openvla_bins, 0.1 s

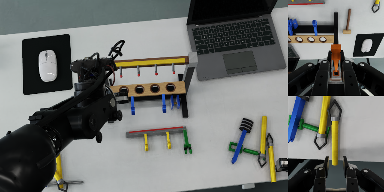R 413 214 1149, -27 32 91, 96 9 25, 31. L -104 8 978, -3 -1 100, -100 7 -3, 18. Camera 1212, 0 -33 -94

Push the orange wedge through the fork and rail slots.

128 128 128 128 128 128 93 128 128 128 128 128 128 0
